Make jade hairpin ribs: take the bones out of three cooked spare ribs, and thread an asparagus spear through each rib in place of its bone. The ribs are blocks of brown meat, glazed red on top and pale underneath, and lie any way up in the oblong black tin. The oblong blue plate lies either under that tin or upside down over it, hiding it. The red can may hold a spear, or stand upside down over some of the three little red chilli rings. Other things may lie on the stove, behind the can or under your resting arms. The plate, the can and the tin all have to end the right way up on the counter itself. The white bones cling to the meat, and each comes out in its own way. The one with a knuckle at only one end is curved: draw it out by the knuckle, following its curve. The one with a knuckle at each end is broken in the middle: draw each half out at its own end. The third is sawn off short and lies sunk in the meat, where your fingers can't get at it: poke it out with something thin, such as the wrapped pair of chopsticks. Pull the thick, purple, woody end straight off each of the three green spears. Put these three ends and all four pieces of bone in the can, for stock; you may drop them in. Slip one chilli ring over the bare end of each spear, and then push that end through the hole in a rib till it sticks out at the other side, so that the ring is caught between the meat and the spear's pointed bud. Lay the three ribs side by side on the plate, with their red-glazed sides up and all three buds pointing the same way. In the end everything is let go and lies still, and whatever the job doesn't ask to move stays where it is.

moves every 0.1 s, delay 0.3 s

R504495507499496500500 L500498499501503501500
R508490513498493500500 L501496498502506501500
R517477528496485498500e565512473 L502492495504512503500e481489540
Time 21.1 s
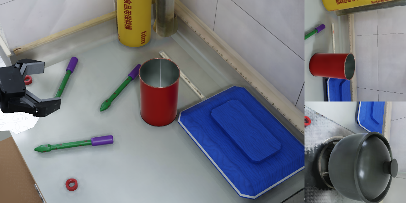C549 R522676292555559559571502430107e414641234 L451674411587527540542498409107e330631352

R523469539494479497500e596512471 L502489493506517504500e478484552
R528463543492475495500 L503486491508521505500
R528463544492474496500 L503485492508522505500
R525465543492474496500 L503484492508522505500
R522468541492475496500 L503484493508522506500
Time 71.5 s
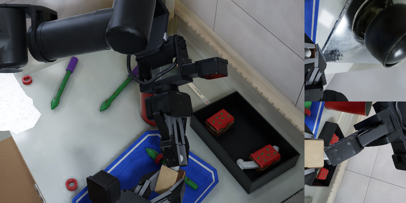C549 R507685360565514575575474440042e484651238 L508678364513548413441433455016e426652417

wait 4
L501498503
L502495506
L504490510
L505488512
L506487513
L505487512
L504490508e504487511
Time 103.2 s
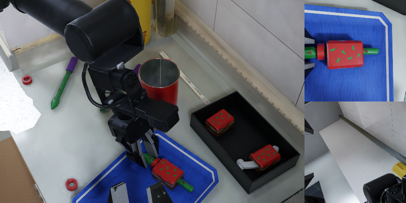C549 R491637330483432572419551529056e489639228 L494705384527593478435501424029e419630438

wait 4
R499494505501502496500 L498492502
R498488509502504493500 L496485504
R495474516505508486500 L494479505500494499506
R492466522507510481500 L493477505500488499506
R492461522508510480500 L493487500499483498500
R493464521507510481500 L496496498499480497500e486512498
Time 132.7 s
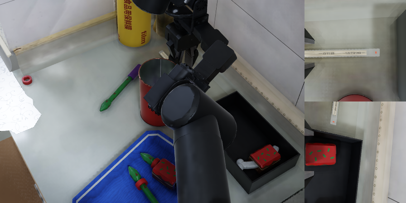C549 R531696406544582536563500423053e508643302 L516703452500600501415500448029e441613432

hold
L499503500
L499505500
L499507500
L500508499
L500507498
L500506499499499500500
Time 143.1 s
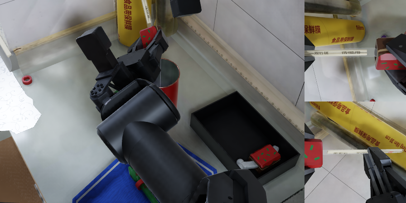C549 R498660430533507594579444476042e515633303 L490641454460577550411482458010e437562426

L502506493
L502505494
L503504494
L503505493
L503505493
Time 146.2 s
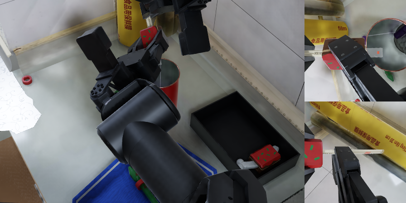C549 R498659430533507594579444476042e515633303 L494651441460577550411481458010e446567420

L490475529
L493482521500500499491
L495488514
R504500491499500497490 L503489506497499497491
R507500481498499494490 L509488502495498495491
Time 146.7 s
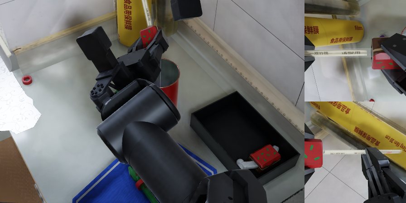C549 R498659430533507594579444476042e515633302 L490641454460577550411482458010e438561425

R515501460496499488490 L521486498489496489491
R520500444494498483490e520486449 L529486496484495484491
R523505435493498481490e518485439 L531514498484494483491e499517512
R522510433493498482490 L529543497485494484491e505530514
R521518433493497482490 L522564496486495488491
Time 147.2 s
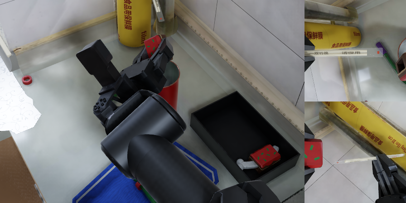C549 R502659419533506594571433480042e519629294 L495635455468586539411486457010e434562428

R523521434493498481490 L519569497487495490491
R522530434492498482490e494489442 L515573496490497492491
R522534436493498483490e488494444 L512574497492498494491
R520538441493499486490 L509574496492497495491
R518538446493500487490 L509574497492497495491e507556501
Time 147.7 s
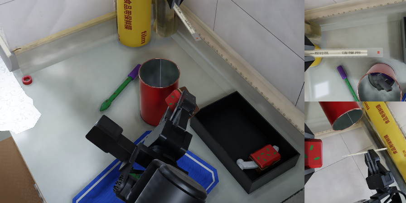C549 R511663389531505595547412489042e524620267 L508655454487598516412496452010e436575434

R513527463495500490490 L509571496493498495491e507556497
R509518476497500494490 L508569496493497495491
R503507489 L505554497496498497491
R503504495e497502494 L502542497497499499491
L501526499
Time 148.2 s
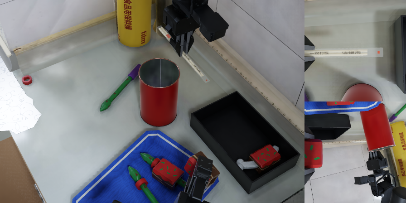C549 R520678362530507595522402500042e518617247 L515694453499600502414500448010e441602434

R500503498 L499518500
R500503498 L500508500500500500514
R500502499 L500503499500500500513
R500502499 L501500500500500500510
R500502499
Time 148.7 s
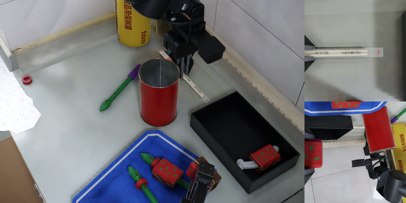C549 R520679360530507595520402500042e517617245 L516710452501600498415500447010e444614429

R500502499
R500502499
R500502499
hold
hold
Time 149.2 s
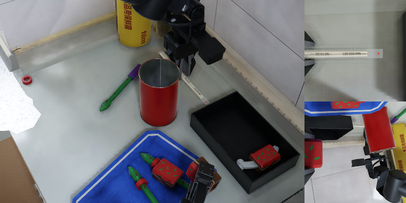C549 R520679360530507595520402501042e517617245 L516710452501600498415500447021e444614429

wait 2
L500492500
L500485500
L501467497500500498500
L501455492499501498500
L505443482498503496512
L506438473497503495512
L507437469496503494509
L506438468496503494500e481475511
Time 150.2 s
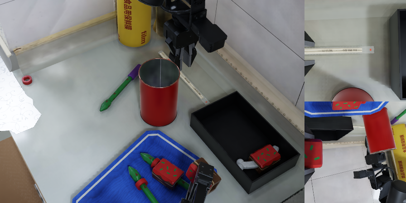C549 R520679360530507595521402501042e517617245 L516697449502600497414500448023e440605434

L500450463496500494500e480483510
L496460457495497493500
L487477449494492494500
L482488445494488493500
L475504440494490495500
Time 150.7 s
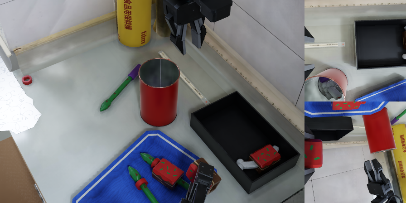C549 R520679360530507595521402501042e517617245 L517670432511599490414504450033e431592441

L472513440494492496500
L469524444494497498500e492539503
L468530449495501500500e493540501
L466538452495504502500
L465541454496507502500
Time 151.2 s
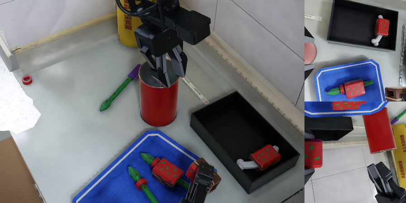C549 R520679360530507595521402501042e517617245 L506669405523596484424507435033e424597444

L467540460497507503500
L469537463497506503500
L479525474498504502500
L484517482498503502500
L494507493
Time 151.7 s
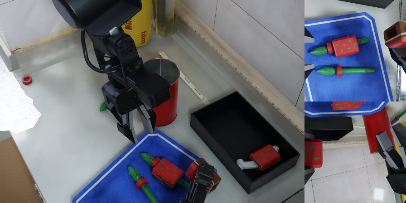C549 R520679360530507595521402501042e517617245 L490687384521595476420503441033e422613444

L496503498
L499500500
hold
L501509498
L502517496
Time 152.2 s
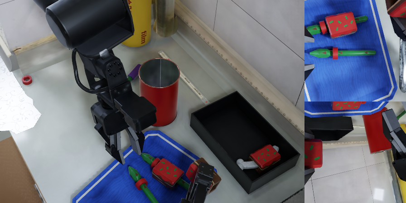C549 R520679360530507595521402501042e517617245 L485693378518595474418500443033e422618442

L502527493
L503531491
L501523493
L499513497
L500505500500500500467
L499503500500501500467
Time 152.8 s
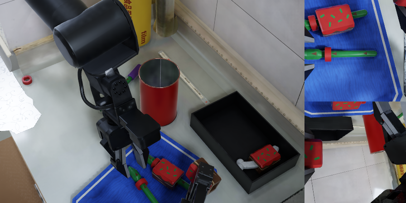C549 R520679360530507595521402501042e517617245 L487702375518595474417500444033e424622440

L499501500500501500478
L498501501501500501483
L498501501501500501483
L499501501500500500483
hold
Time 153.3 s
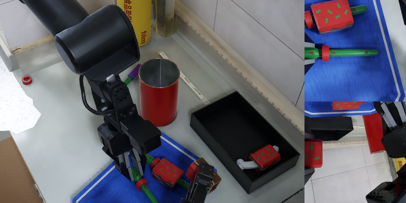C549 R520679360530507595521402501042e517617245 L487704375518595473417500444018e425623439

L498501501
L498501501
L498501501
hold
hold
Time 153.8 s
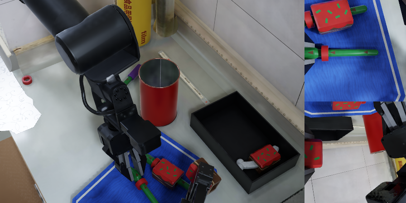C549 R520679360530507595521402501042e517617244 L487704375519595473417500444018e425623439

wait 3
R499498499498500502490 L499495500
R498497499496499505490 L499490500
R495490498492497510490 L500476505500498502490
R493487497488495514490 L500465511500496502490
R493489497487495516490 L500461524499493504490
R493496497487495517490 L496463533498491507490
R493507497487494517490 L499472529499492505490
R493515497487494517490 L502481518499495502490
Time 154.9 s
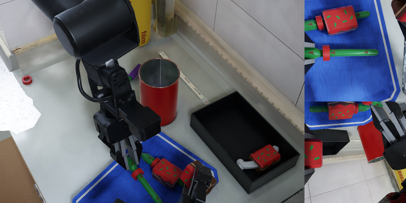C549 R518679358524525594535408515042e515612239 L485697377515595474419497442018e424620441

R494524498487495516490 L501491507
R492527501488495514490e506508512 L502495503e501486503
R492515506493497508490e504509510 L501498500e502486502
R490502510 L501498502
R492497508 L501499501
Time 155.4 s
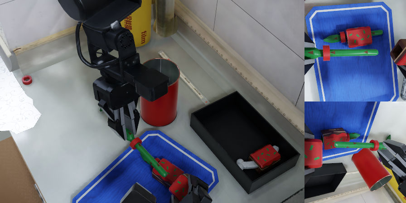C549 R513686355502552585560431540042e515608238 L484686387510596473425489434018e420613444

R496498504
hold
R500499502 L502499500
R499498502 L502499500
R499498502
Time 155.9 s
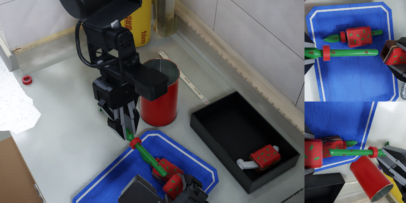C549 R510690358496557582564438546042e516610241 L484686387510596473426489434018e421610445

R499498501
R499498501
R500499502
R500499501
hold
R499498501
R499498501
R499498501
R500498502
R500499502
R500499501
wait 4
R498499502
R497499504500501500490
R496499504
R495499504
R496499504
R495499505500501500490
R495499505
R496499503
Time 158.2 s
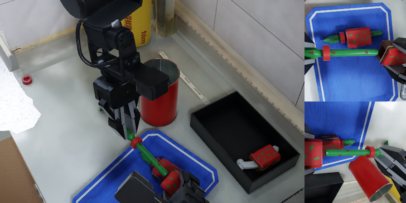C549 R509689359497557582564438545042e517610242 L484686387510596473426489434018e421610445

R497499503
R497499503
R495499504
R496499504
R497499503
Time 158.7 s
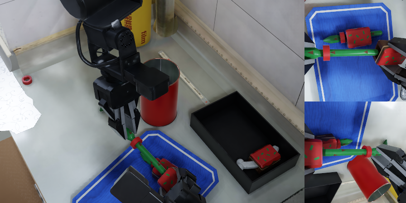C549 R507689361498557582565438545042e518611243 L484686387510596473426489434018e421610445

R497499504
R496499504
R496499504
R498500502
hold
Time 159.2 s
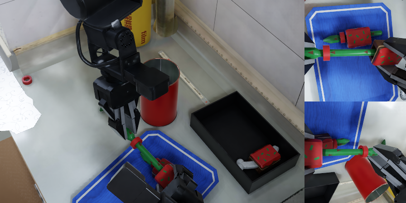C549 R506689363498557582565438545042e518611245 L484686387510596473426489434018e421610445

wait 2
R496499504
R492498508
R486497513
R483496517
R481496518
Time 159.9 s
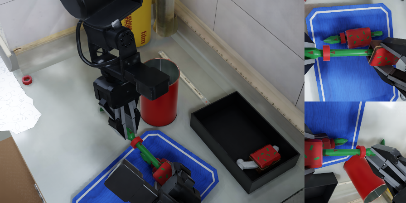C549 R505689364498557582565438545042e519612246 L484686388510596473426489434018e421610445

R482495518
R481495519
R481494519
R484495515e500511513
R488496511e499510508
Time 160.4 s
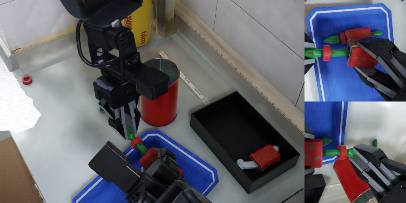C549 R498688372498558582565438545042e522615255 L484686388510596473426489434018e421610445

R492498505
R496499502
R497499501
R497499500
R498499500
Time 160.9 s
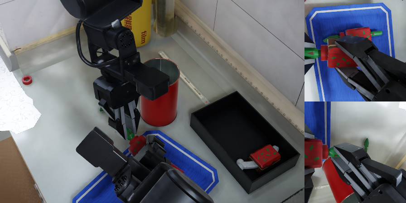C549 R493687378498557582565438545042e523618261 L484686387510596473426489434017e421610445

R498499500
R498499500
R498499500
R498499500
R498499500
R498499500
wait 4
L500500500500500500516
L500500500500500500516
L500500500500500500514
R504502500
R504502500
R503501500
R502501500
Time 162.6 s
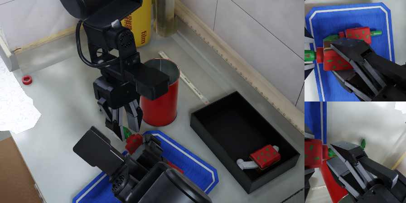C549 R492686378497556582565438545042e523618261 L484686387510596473426489434032e421609445

R502501500
R502501500
R502501500 L499494502
R502501500 L498489503
L498479506
L497473508
L499477507
L499485505e496481503
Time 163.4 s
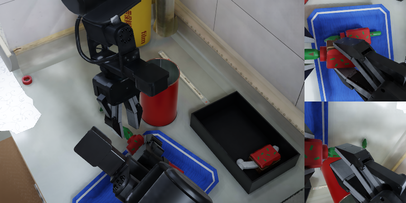C549 R492686378497557582565438545042e523618261 L484683388510596473425489434032e420608445

R501501497497499502490 L498493502e498484502
R501503495494498504490 L499498503
R504504491489497507490 L498501501
R506506487484495510490
R509506486482494511490
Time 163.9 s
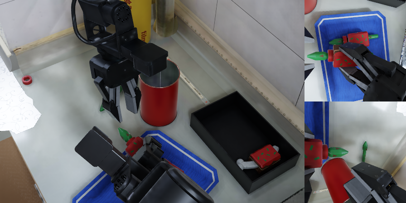C549 R492687377495560580566442548042e523617261 L483674390510596473425489434032e419601447

R510506486481494512490 Le500490500
R509506486480494512490 Le501489500
R508507486480494512490
R507510490485495509490e501504512
R506514494490497506490e500509510
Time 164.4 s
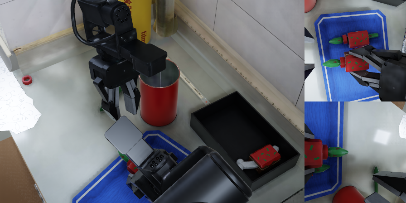C549 R492692369474577559569472567042e525612262 L483675390510596472425489434032e418599447

R501520496495499503490
R500523499
R499520498 Le501493500
R499515498 Le501492500
R500507500500500500514
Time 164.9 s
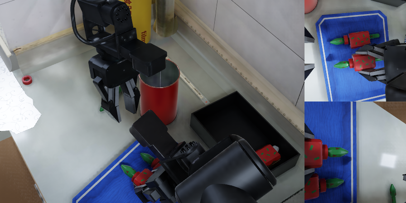C549 R495699365458583538566499575042e526613268 L483675390510596473425489434032e418598447

R500503500500500500507
R500501500500500500505
hold
hold
hold
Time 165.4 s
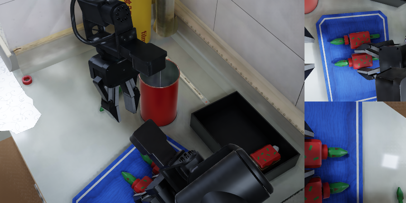C549 R495704364458583537566499575049e525616269 L483675391510596473426489434032e418596447

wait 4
R504492496 L497500504504502500500
R508485493 L494500507507504500500
R519470496497505503500 L487500515515508501505
R526459500494510507500 L481500522521512501505
R536450510492516509500 L478499524523515501500
R540450515489520511500 L477499526524515502500e512473492
R541448518489521512500e504488514 L481501528522516502500e512469491
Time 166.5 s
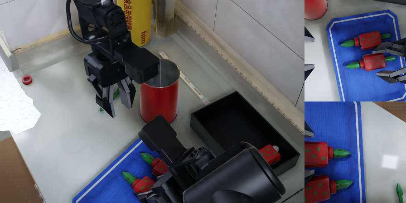C549 R498697362456582536569506572048e526612267 L479675395508599487421499439035e420593446

R540448519489521512500e503489518 L483502532521517503500
R538449518489521513500 L489505534517518504500
R537450518489520513500 L494507535513519505500
R535453517490519511500 L501509542510521507500
R532457515491517510500 L505512547507522509500e496461486
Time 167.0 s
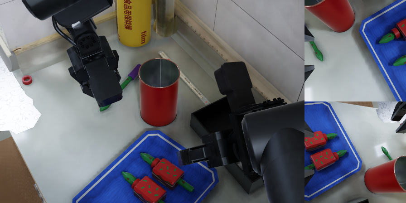C549 R517673367449579536584537539048e528604271 L471676410509597523407516468036e425580442

R523469511494512507500 L510512553505522509500
R515479508497507504500 L513513553503521510500
R506490503499503502500 L515518552502522509500
R502495501 L516523550500524507500
R500498500 L512529541498523504500e501524511
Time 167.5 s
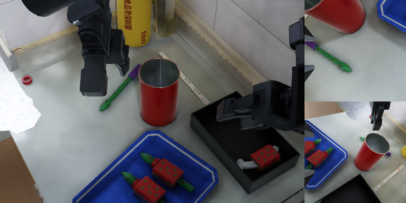C549 R531654373446575539583556508048e528596284 L476682429509595530401506510036e424566437

R500498500 L510533533497521501500e500531514
L504528520497514501500
L502518513498508501500
L502508505499504500500
L500503503e496507504
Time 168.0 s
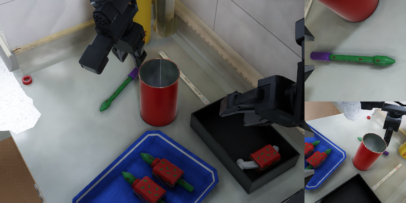C549 R532653373446574539582557506048e528595285 L485693447514596524412500548036e425571439

Le495505504
hold
hold
hold
hold
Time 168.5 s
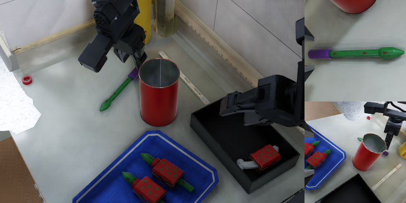C549 R532653373446574539582557506048e528595285 L485697451514597522416500554036e425576440

L500509502500499500500
L500517505500498500500
L501526507
L503530507e506529504
L502523505e502524504
L500513502
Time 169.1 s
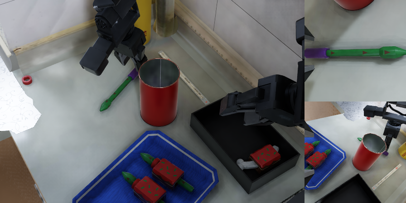C549 R532652373446574539582557506048e528595285 L485701452514597522415501553036e426579441

L501504500500499500463
L501501500500500500463
L501500499500500500475
L501500499500500500481
L501500499500500500481
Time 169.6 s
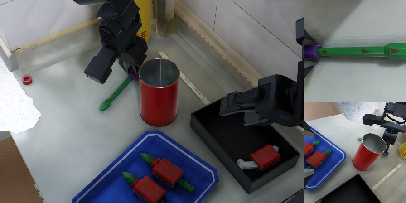C549 R532652373446574539582557506048e528595285 L486709454514597522415500552025e428587442

L500500499500500500481
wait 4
R493505501499501504500 L500493500
R485511502499501508500 L500485500
R469525503499501516500 L503467499502499502490
R456534504499502522500 L504453497503498503490
R452539505499503524492 L510439494505498505490e491468495
R452538506499503524492 L512433491507497508490e497468491
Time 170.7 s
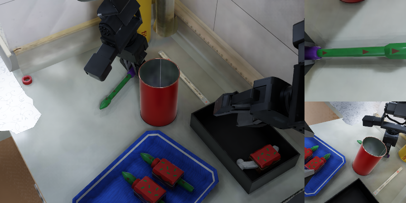C549 R528654374440569540577563506048e528598286 L486705453512597523415499552019e427583441

R466528505499501514494 L519438482506498505490
R479517505499500505500 L522446475505499503490
R492505505 L526463463502500498490
R496502502 L532476453501501492490
L532488445501500488490e512499493
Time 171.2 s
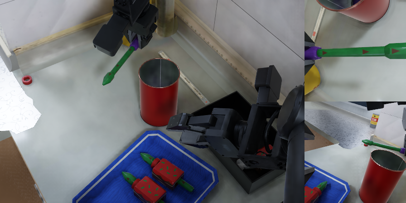C549 R508670377422547542553585503041e526613288 L490677448500595532413484547019e426569437

L533493442501498485490e516505493
L527499447503496485490
L523500455506495485490
L514502468505496489490
L508502478502498493490
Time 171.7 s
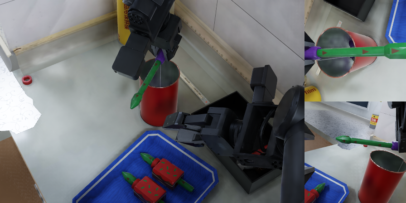C549 R506670378422546542552585503041e526614289 L505667424516592536410499543019e432566432

L504501491501499497490e506508500
L502501496e501505502
hold
hold
hold
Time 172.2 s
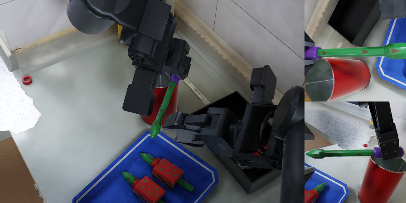C549 R506670378422546542552585503041e526615289 L510667412527586542408510538019e441568426

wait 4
R494504503
R488508506500498500500
R481511509
R478513511
R485510506
R491504503
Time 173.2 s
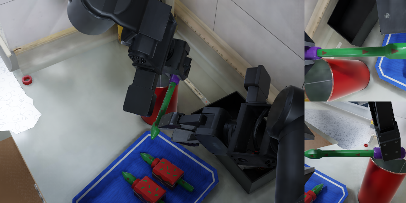C549 R503672380422546541552585504041e525616290 L510667412527586542408510538019e441569427

R498501502500500500460
R499500501500500500460
R500500500500500500472
R500500499500500500483
R500500499500500500483
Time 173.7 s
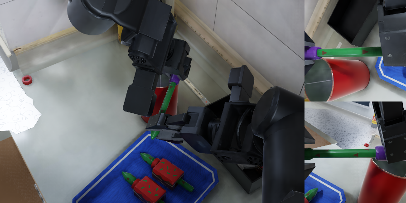C549 R498676383421546541552585504024e524619292 L510667412527586542408510538019e441569427

R500500500500500500483
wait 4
L501499504
L502498508
L504495515
L506494520
L505495517
L502497511
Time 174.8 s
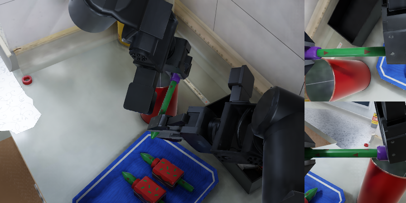C549 R498676383421546541552585504018e524619293 L511667413527587542408510539019e440569427

L495501507503502500490
L488504506506505500490
L477510506512509501490
L470512508516513502490
L473512506512510503490e502498497
